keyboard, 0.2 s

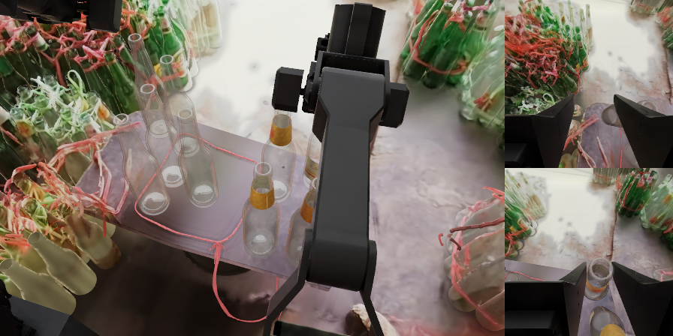R 135 449 458, 16 68 71, 98 0 -21, 26. L -292 414 623, 16 73 66, 98 -1 -22, 48. Camera 696, 0 82 58, 100 0 0

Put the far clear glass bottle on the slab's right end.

R> f4 x26
